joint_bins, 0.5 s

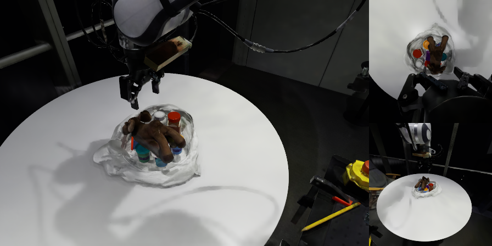R joints 0 33 9 -89 -7 123 4, 693 92 215, 0 0 -100, -13 99 0, 88. Camera 254 444 608, 49 -58 -65, -77 -64 0

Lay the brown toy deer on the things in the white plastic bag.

done
